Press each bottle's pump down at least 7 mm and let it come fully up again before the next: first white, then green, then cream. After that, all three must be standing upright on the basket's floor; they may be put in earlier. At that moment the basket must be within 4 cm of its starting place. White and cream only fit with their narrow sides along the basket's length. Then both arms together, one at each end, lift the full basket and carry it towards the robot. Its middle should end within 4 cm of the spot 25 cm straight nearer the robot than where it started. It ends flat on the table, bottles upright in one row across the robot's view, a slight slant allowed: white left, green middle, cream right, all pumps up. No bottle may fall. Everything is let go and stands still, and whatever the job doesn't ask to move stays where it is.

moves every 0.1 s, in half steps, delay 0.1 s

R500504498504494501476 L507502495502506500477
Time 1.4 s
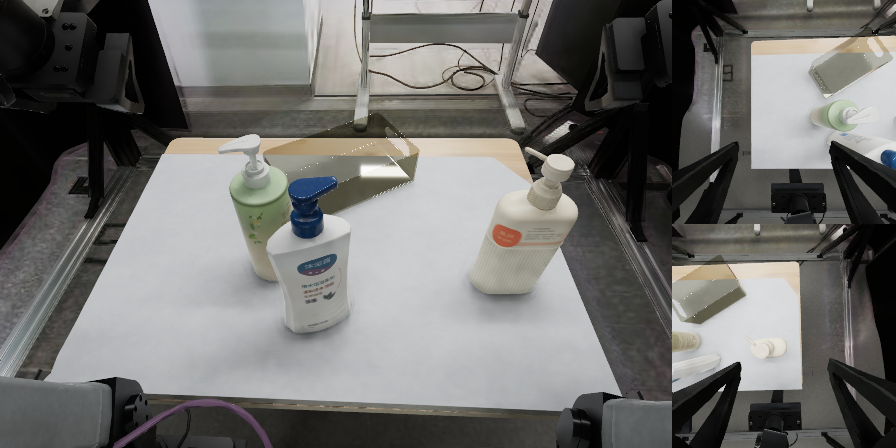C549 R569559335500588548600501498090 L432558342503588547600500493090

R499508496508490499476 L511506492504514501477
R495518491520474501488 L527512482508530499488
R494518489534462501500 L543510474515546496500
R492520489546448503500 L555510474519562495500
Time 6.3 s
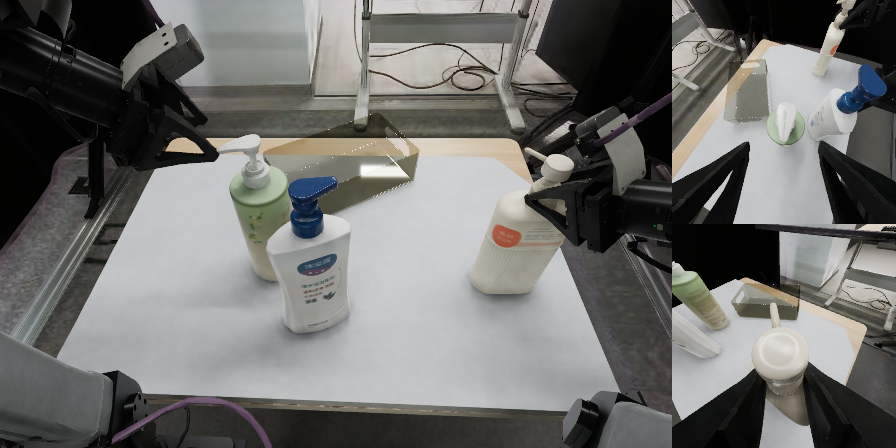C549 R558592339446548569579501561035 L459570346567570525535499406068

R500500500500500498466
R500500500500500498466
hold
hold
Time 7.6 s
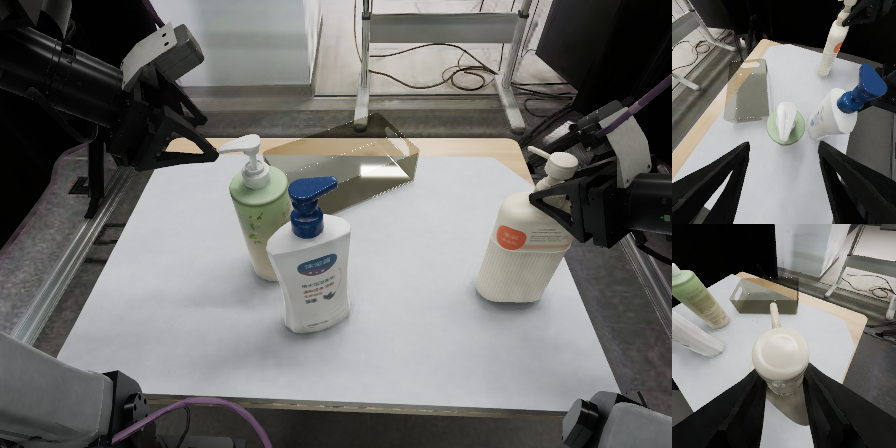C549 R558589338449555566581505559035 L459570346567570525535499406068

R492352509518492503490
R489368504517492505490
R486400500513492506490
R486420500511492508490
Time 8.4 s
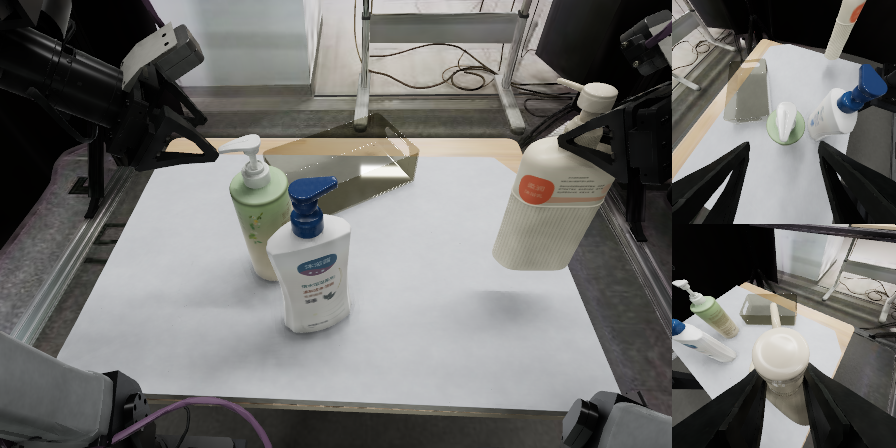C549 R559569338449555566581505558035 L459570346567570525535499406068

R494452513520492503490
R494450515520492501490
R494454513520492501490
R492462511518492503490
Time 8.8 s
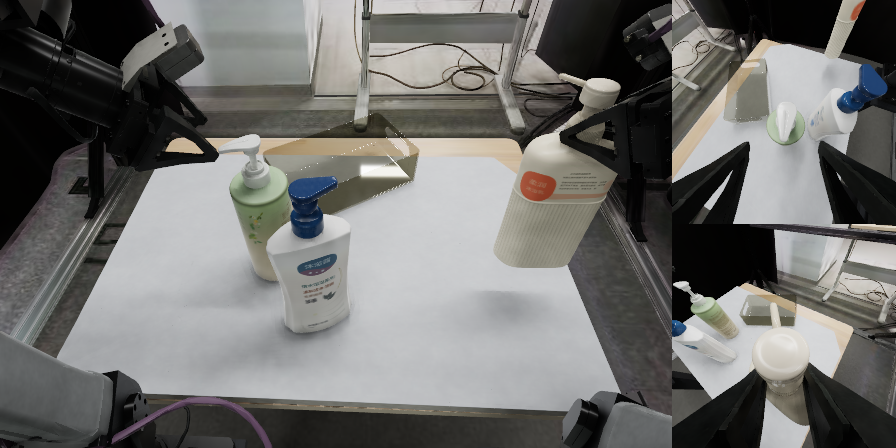C549 R559567338449555567581504558035 L459570346567570525535499406068

R491476507514494504490
R493486503509496506490
R496492501506498503490
hold
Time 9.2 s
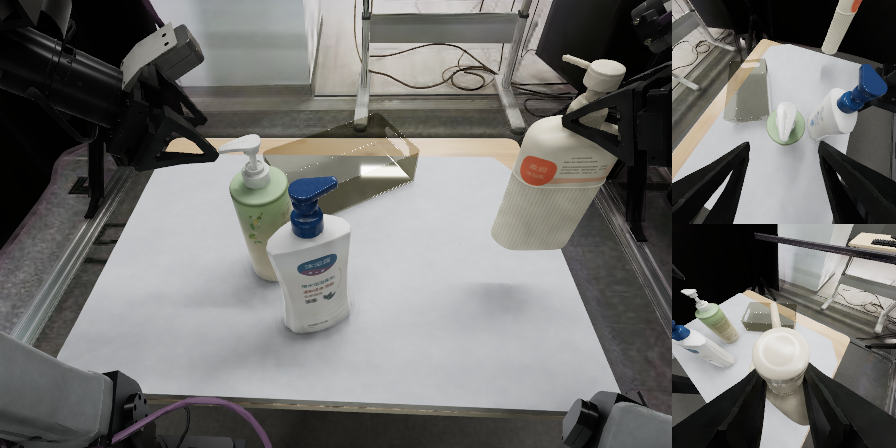C549 R558564340447550569579501561035 L459570346567570525535499406068

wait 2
R500504498
R498504498
R498504498
R500504498
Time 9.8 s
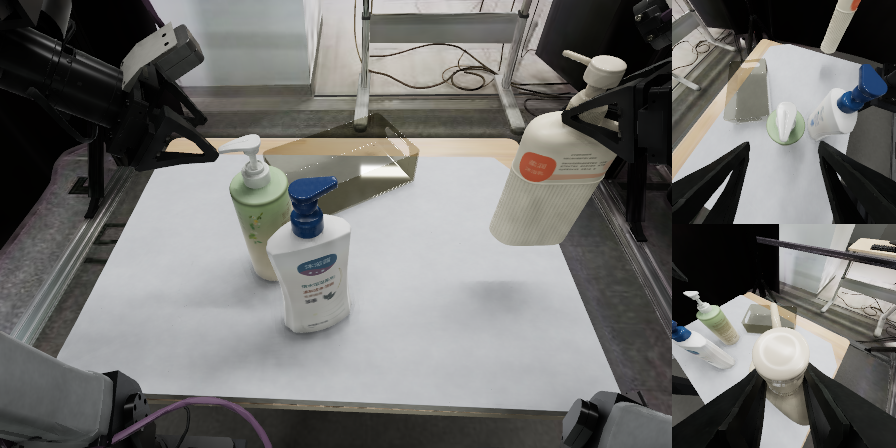C549 R558563340446549569579500561035 L459570346567570525535499406068

R500504498
R500504498
R500504498
hold
hold
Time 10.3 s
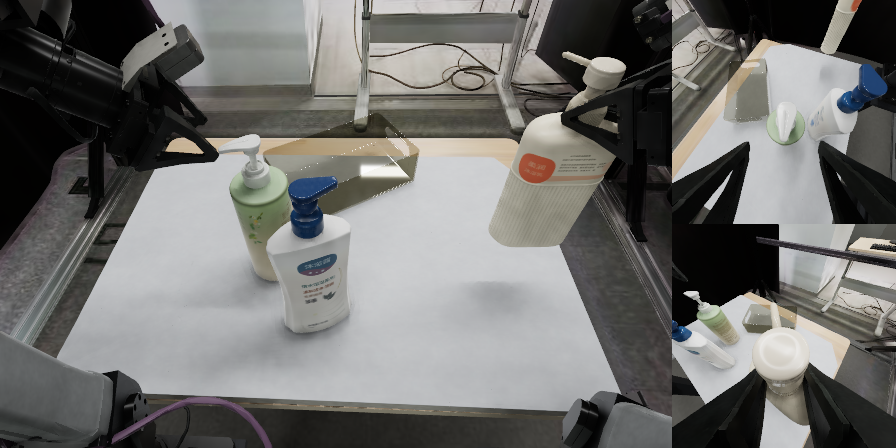C549 R558563340446549569579501561035 L459570346567570525535499406068

hold
R497502508
R492502515498504500490
R474502538498512500490
R464500561498520498490
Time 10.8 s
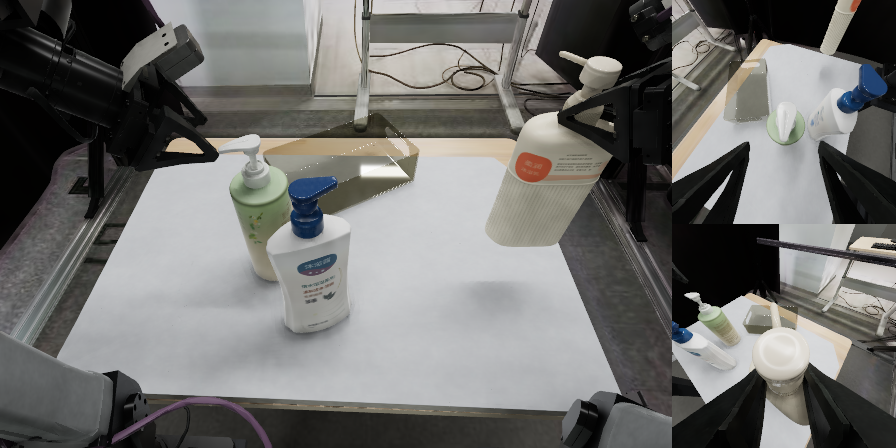C549 R556563341446549569579502561035 L459570346567570525535499406068

R453496590500532498490
R455490616503544496490
R457486639507556495490
R463484656509564495490
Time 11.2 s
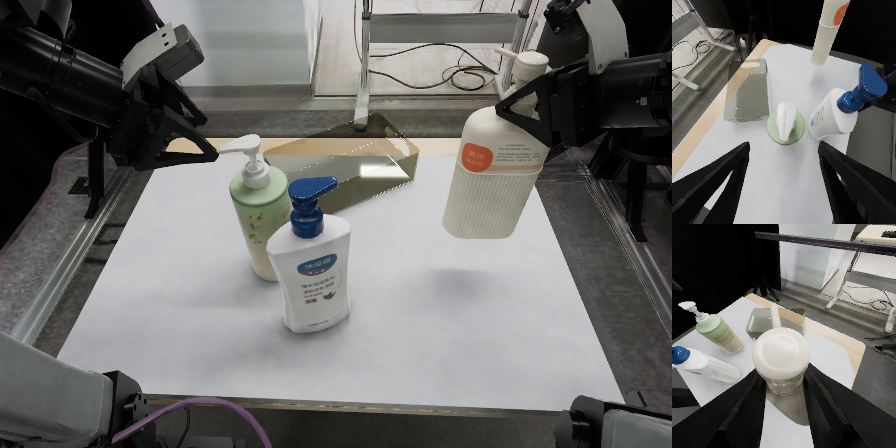C549 R542566349448552568581505558035 L459570346567570525535499406068

R469478665511570494490
R473460670517572493490
R472436674528578492490
R468424673532580493490
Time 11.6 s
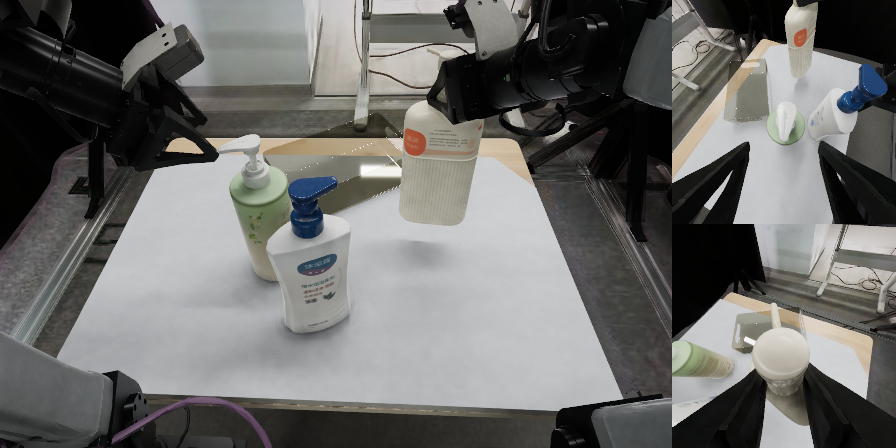C549 R528573368464561570591506542035 L459570346567570525535499406068

R469424665533586495490
R473430656531592495490
R487436634529594495490
R500442611525594494490
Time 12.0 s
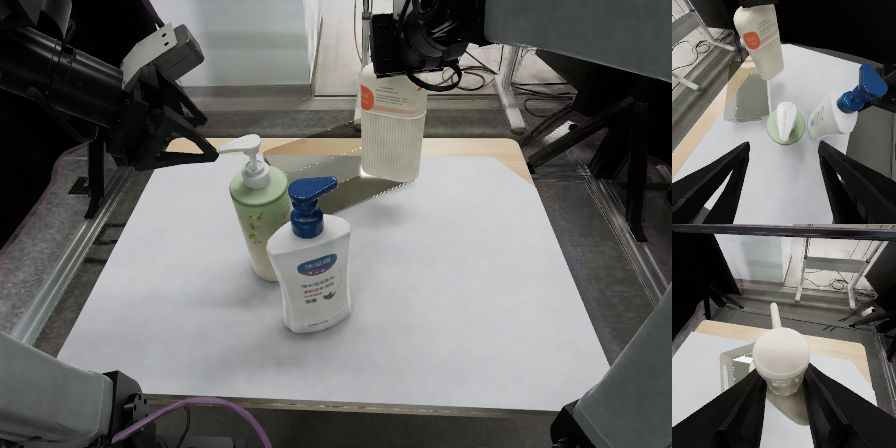C549 R513571391487559580599501516035 L459570346567570525535499406068

R518450580521588493490
R531458560518584491490
R540466539514572488490
R543470525512564486490
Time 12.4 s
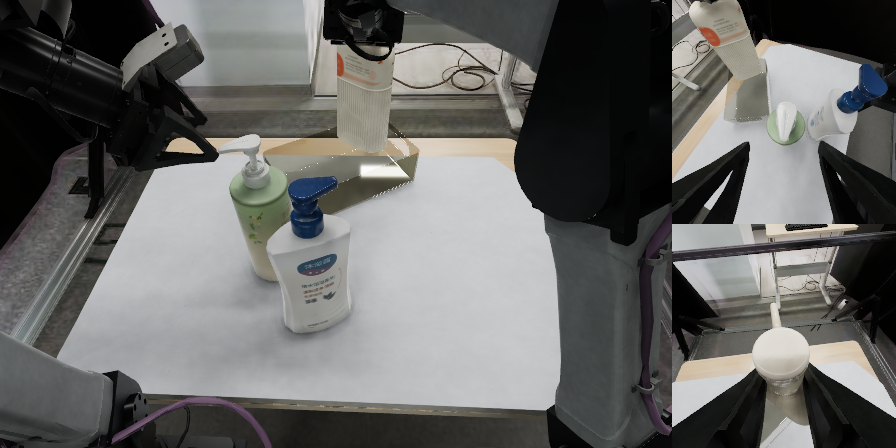C549 R506568405510556582599503486035 L459570346567570525535499406068

R545474511512550486490
R544474503511542483490
R543474499513534484490
R538470500515530484490
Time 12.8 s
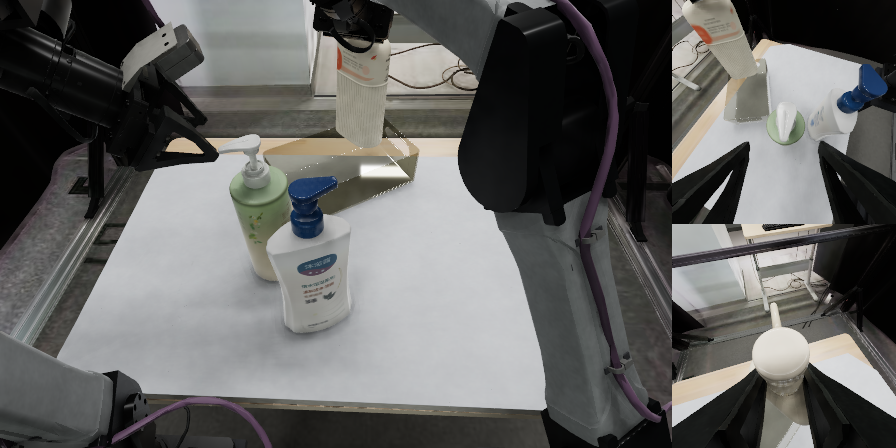C549 R506568408522558579596502472035 L459570346567570525535499406068

R536470502515526484490
R534468503515524484490
R532466505517522484490
R532470505517522484490
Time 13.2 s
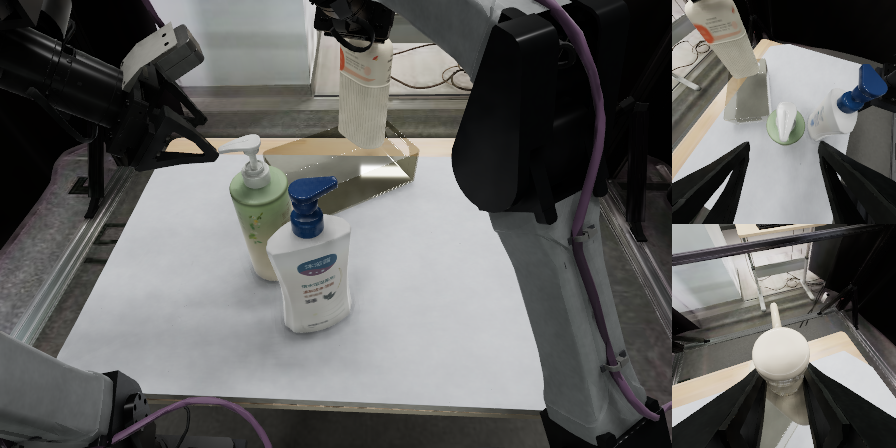C549 R507568408525558578595501469035 L459570346567570525535499406068

R530474503515520484490
R528476504512518488490
R526480504512514490490
R522484503509512491490
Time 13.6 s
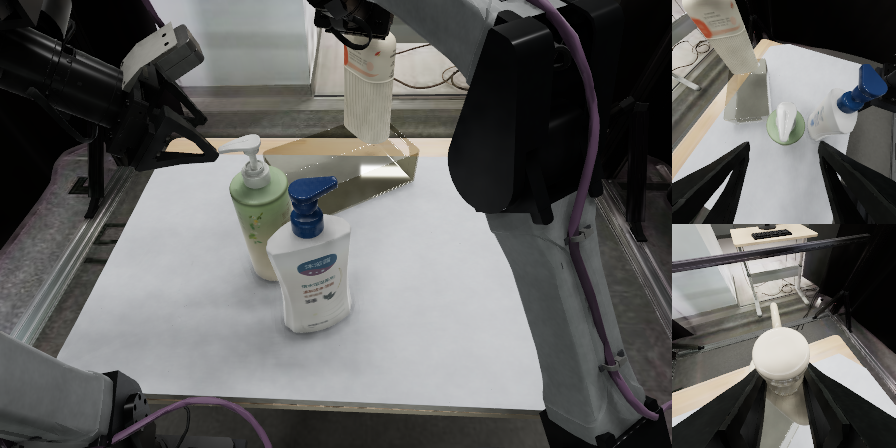C549 R508566408530554579594499465035 L459570346567570525535499406068

R518490499505508493490
R515496496501506494490
R509500495
R505502497
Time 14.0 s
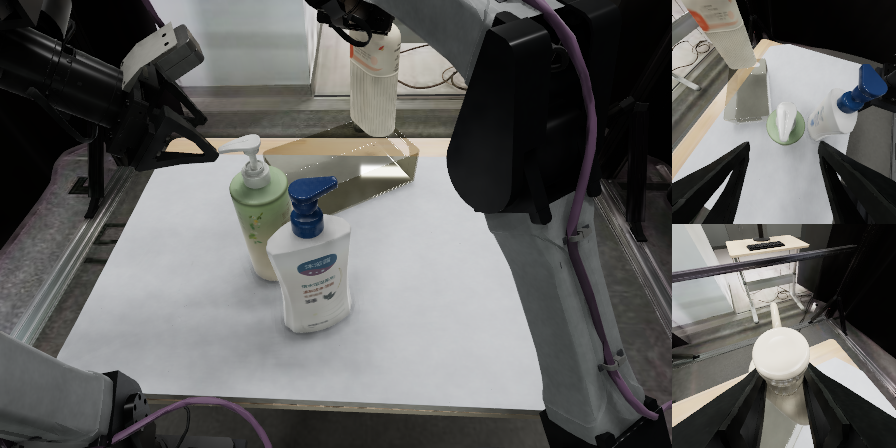C549 R510564409535550580592499461035 L459570346567570525535499406068

R503502496
R503504496
R503504496
R503504496
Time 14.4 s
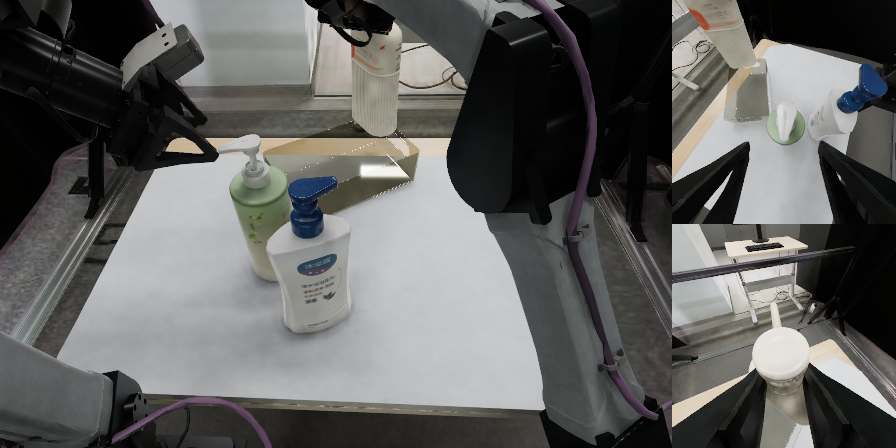C549 R511564409535549579592498460035 L459570346567570525535499406068

hold
hold
hold
hold
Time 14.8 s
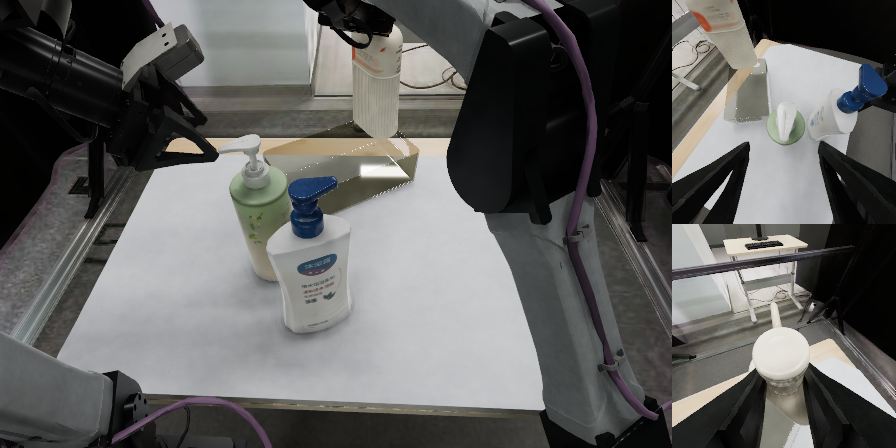C549 R511565408536550579592497460035 L459570346567570525535499406068

hold
R498496500
R498494500
R498494500
R498494500
R498494502
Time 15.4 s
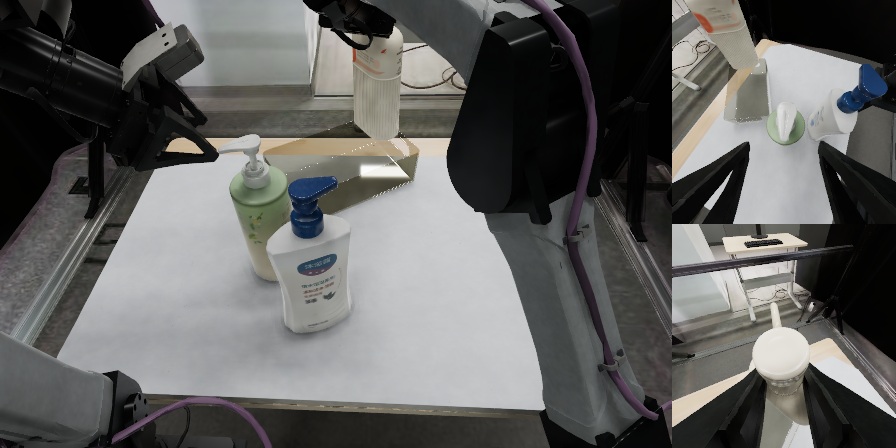C549 R511565408536551578592496461035 L459570346567570525535499406068

R498494502
R497506504
R495520507
R494552509
R492578511503500505490
R495588507505500505490
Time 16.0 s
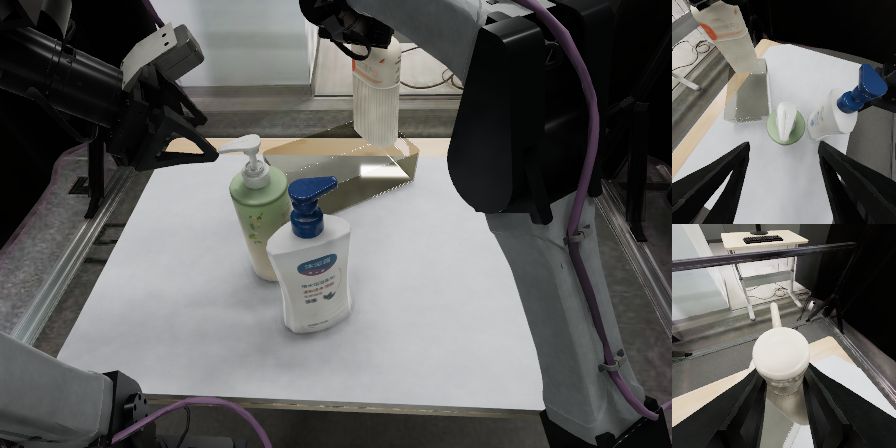C549 R511572409537552577592494461035 L459570346567570525535499406068

R495574507511498508490
R492542509517498511490
R492514511520498513490
R490504511517498511490
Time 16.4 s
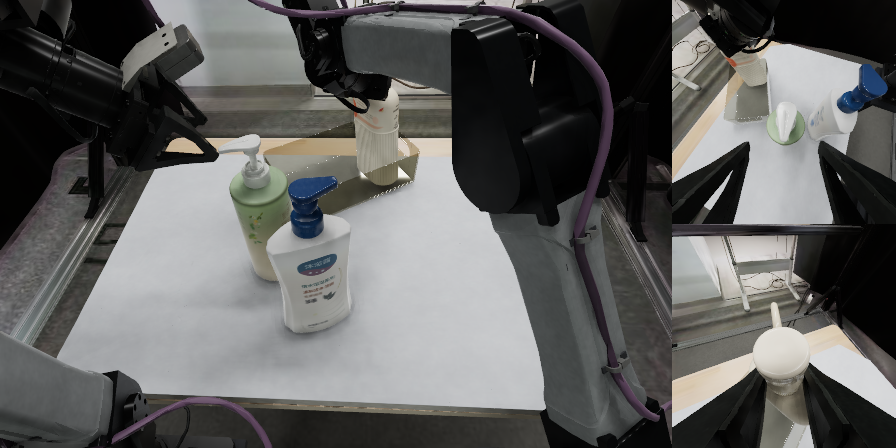C549 R511590408537553576592492461035 L459570346567570525535499406068

R493512507511498508490
R493546495495496503490
R497580483480494497490
R497578481478492497490
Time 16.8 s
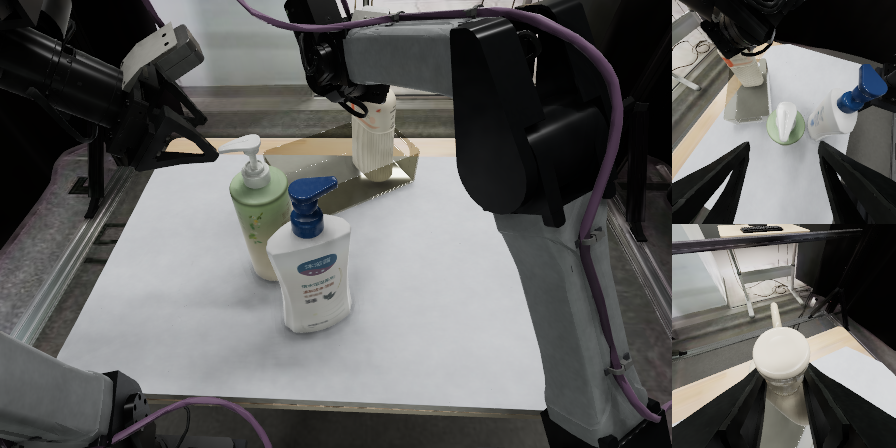C549 R511591409536550579592497460035 L459570346567570525535499406068

R497576483478492497490
R497576483478492497490
R495574483476492496490
R495576483476492496490
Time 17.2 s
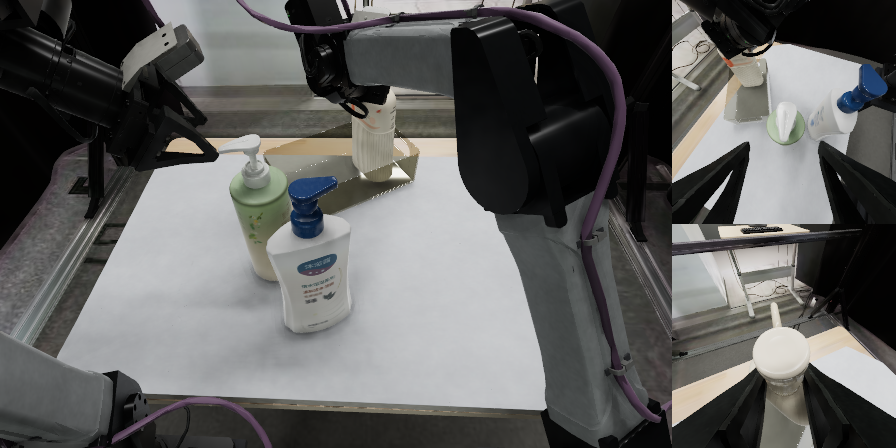C549 R511591409536549579592497460035 L459570346567570525535499406068

R495574483476492496490
R495574483478492497490
R497572483479494495490
R497530493490496498520
R495488505502500502520
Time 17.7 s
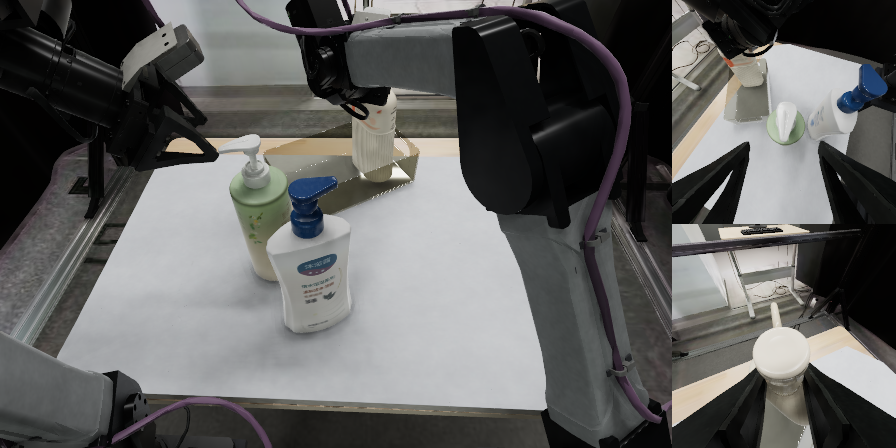C549 R511591409536549579592498460035 L459570346567570525535499406068

R497490506502500502518
R497488504
R494480489
R486472475
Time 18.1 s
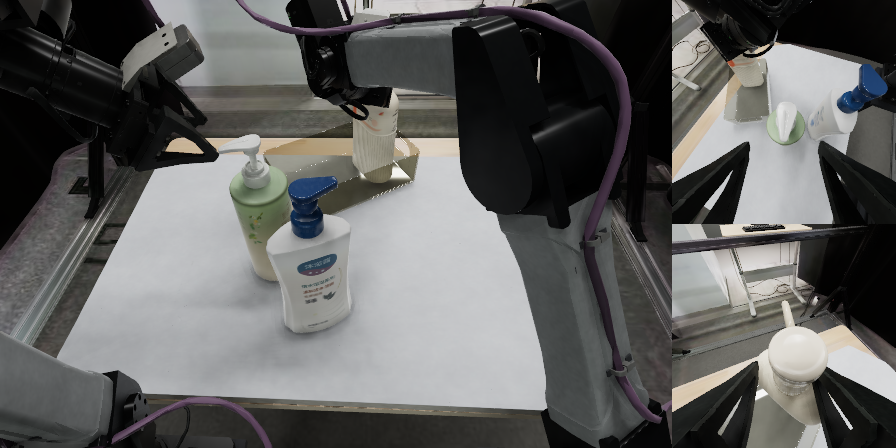C549 R510591409534550579592498461053 L459570346567570525535499406068

R479452452
R471434430
R469404428
R480374438508506501500
R502372460512510500500
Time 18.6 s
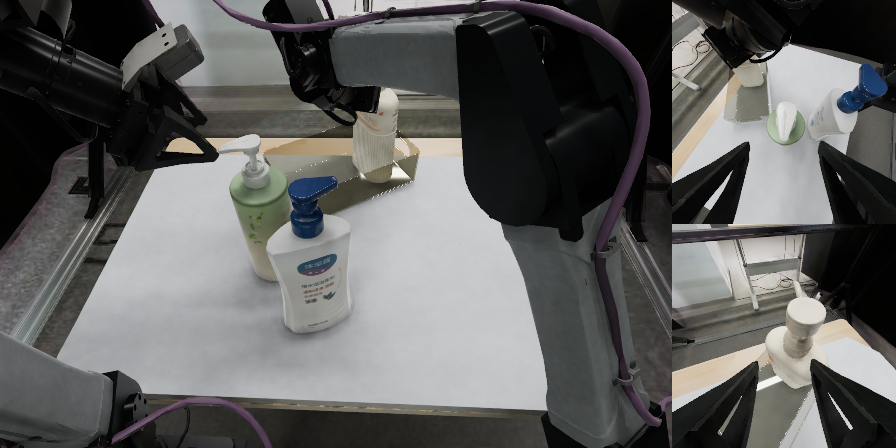C549 R503589399531554578594496466053 L459570346567570525535499406068

R514380474514512500500
R521410481512512498500
R520432489512512498500
R517444493512510498500
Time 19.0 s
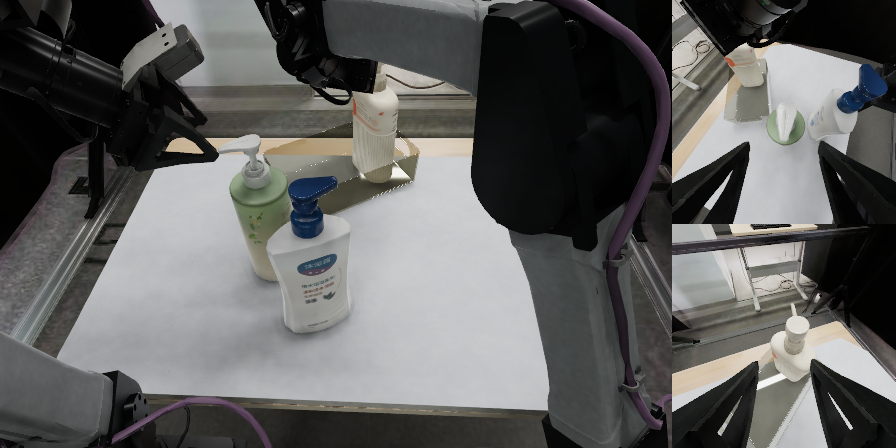C549 R502579396531554578594497465053 L459570346567570525535499406068

R515444496514510500500
R512442498514510500500
R512440498516510501500
R510446500514508500500
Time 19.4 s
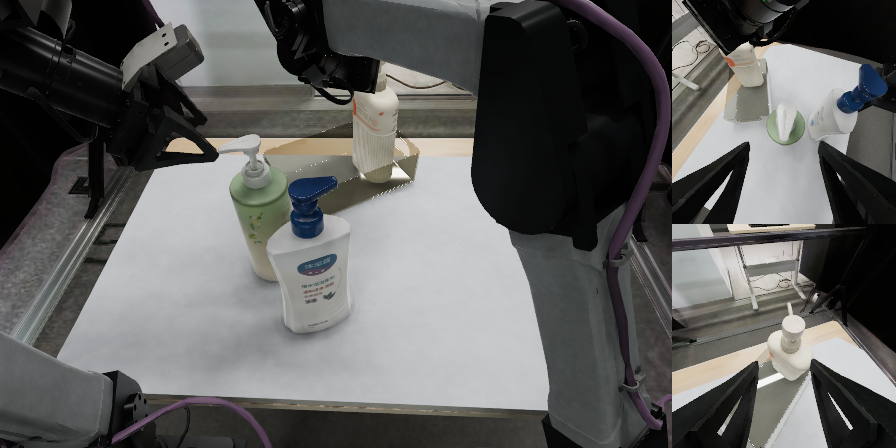C549 R503578396533554578593496464053 L459570346567570525535499406068

R509462497510506500500
R504476499506504501500
R502490498
hold
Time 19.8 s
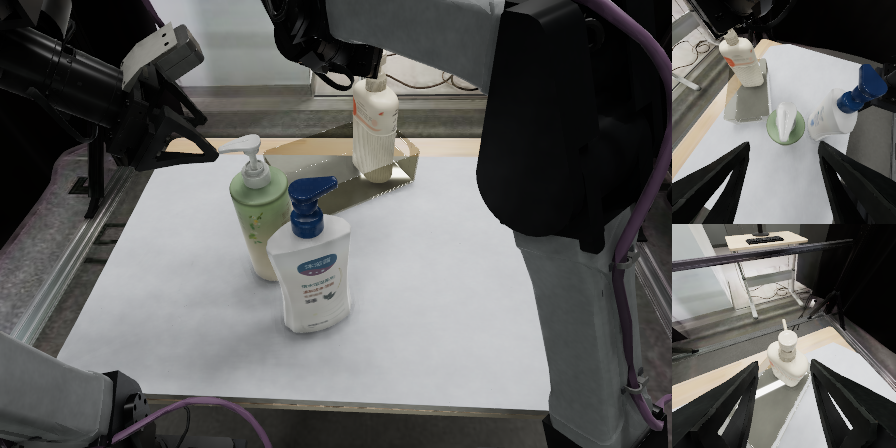C549 R504572396535549579592498460053 L459570346567570525535499406068

R498504500
R498504500
R498504500
R498504502
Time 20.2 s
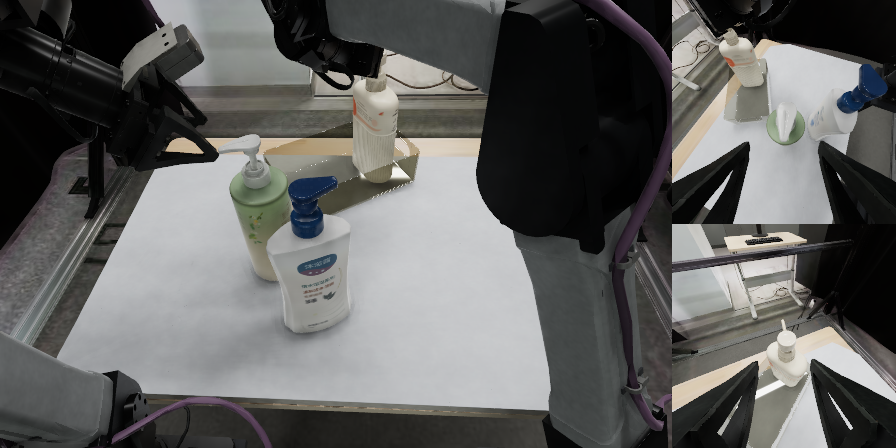C549 R505572395536549579592498460053 L459570346567570525535499406068

R498504502
R498504502
R498504502
R498502502
hold
R506500499498494500460 L508514501500504500500
R517498497498492502460 L514530504500508500500
R549488488493480503466 L531560509498514500500
R574476483489468504486 L544584515498520500500
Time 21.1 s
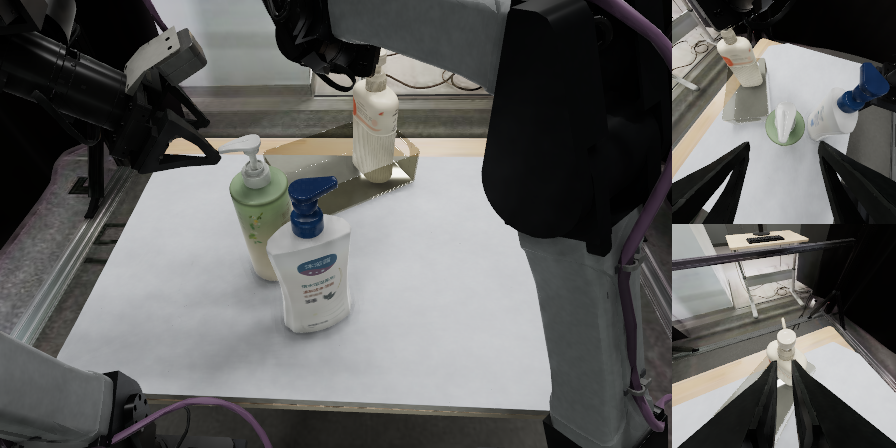C549 R505572394534551579593498462008 L460572346567570524534499406068

R610460481485456506500 L551588522500518500500
R622446485485448508500 L550578528504510501500
R612454484483440505500 L540554529508504501500
R592470480482434501500 L532538529508500501500
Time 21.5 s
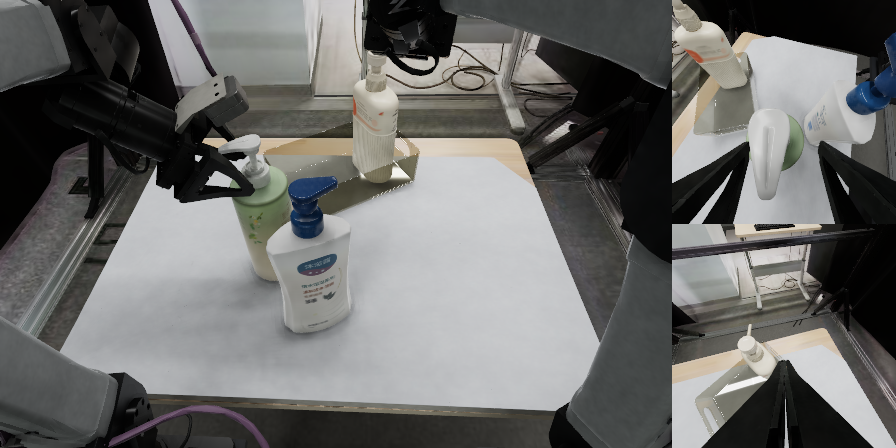C549 R526564389520557579597500476000 L469585347570570515524496403068

R564496480478436498500 L516522525506496501487
R546514479476440496500 L507516519502496500487
R521524481478450497500 L500514512498496502460
R508514485484460497500 L499514508498498502460
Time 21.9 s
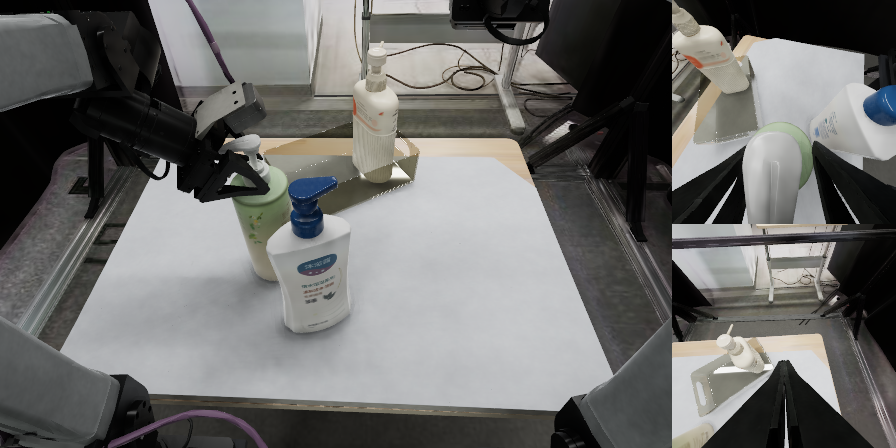C549 R542559387502563577600500497000 L472587349570569518524500403047

R495502491492470499500 L499514504496498501463
R492498497498480500500 L500514502496498501467
R494502499498486500500 L500514502496498501467
R498504500498490500500 L500514500498500502467
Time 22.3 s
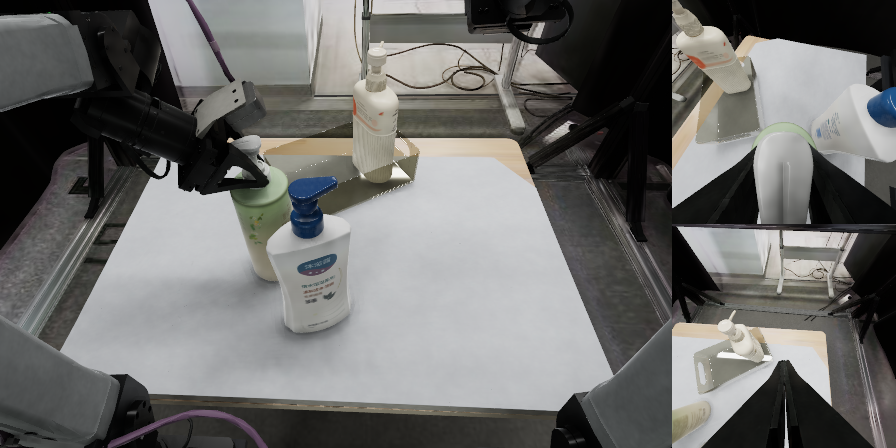C549 R543559385494567574600499509000 L472587350570569518525500403035

R500502502500494502500 L500500500
L500488500
L500454500
L500422498
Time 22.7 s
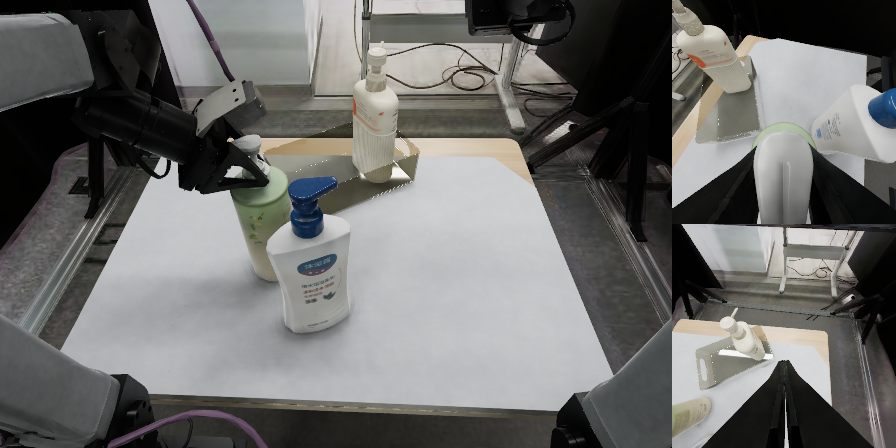C549 R543560384492568573599500511000 L472587350570569518526499403035

L500388498
L505358497507502495490
L511352498509502491490
L513362492510502489490
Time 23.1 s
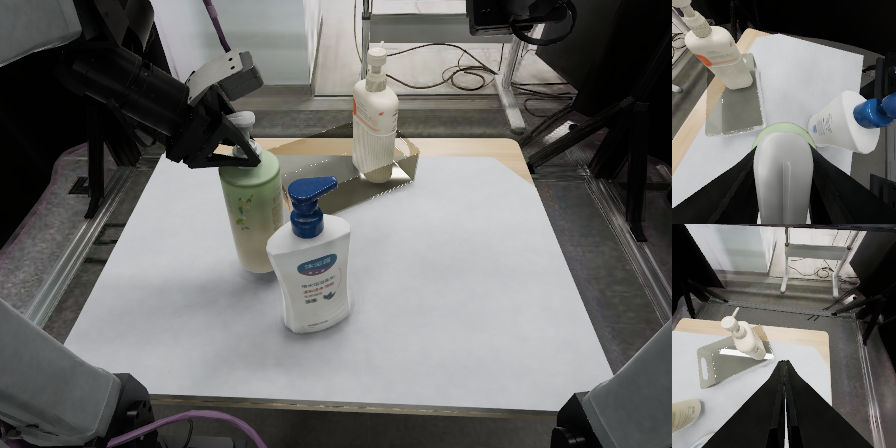C549 R543560384491568573599500512000 L470577351565574516527497404035

L513394484506504489490
L513416480502504488490
L513436482504504488490
L514444486508504489490
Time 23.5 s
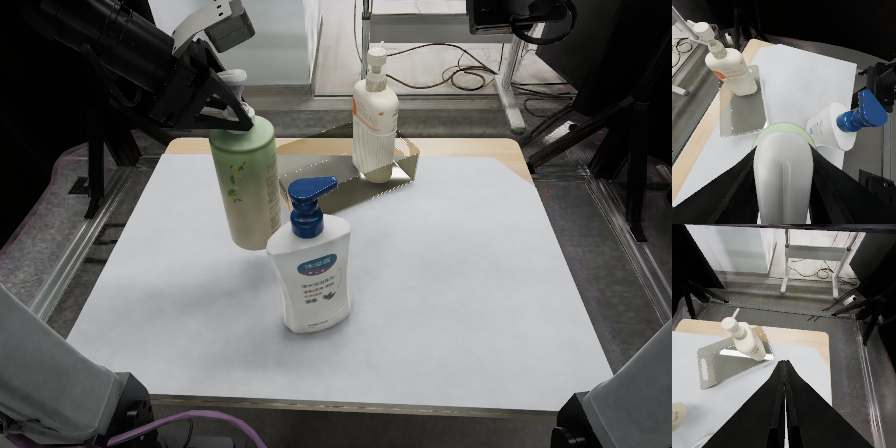C549 R543559385491567574599500512000 L470567351565574515527496404035

L514446490512504488490
L513446494514502488490
L512446498516502488490
L514444498516502488490
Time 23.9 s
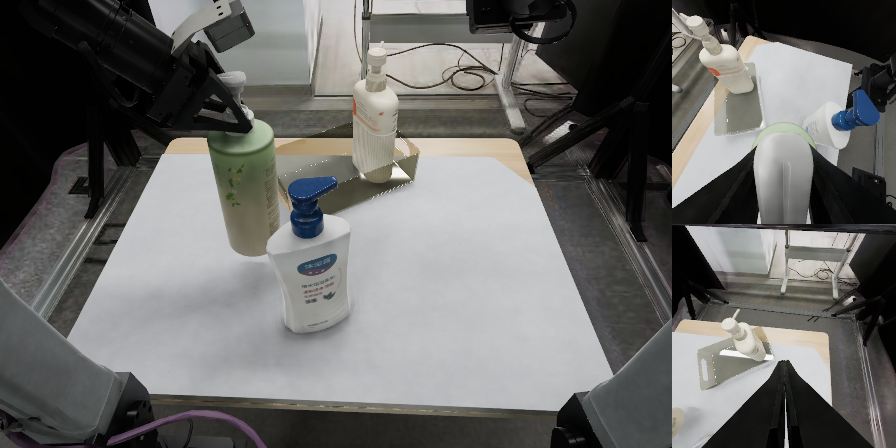C549 R543559385491567574599500512000 L470567350565575513527494404035

L513448496516504488490
L513456494512502488490
L513466492508502489490
L509476493506502491490
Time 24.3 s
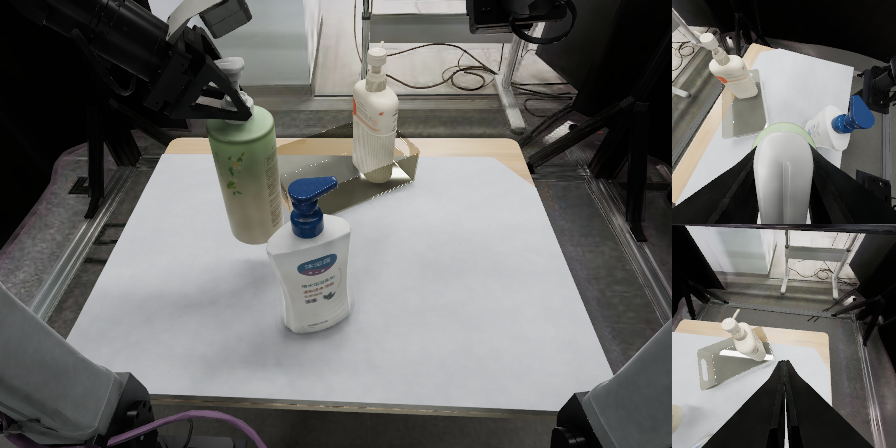C549 R543559385491567574599500512000 L471562351567573517526498404035

L507486497503502494490
L502496500
hold
hold
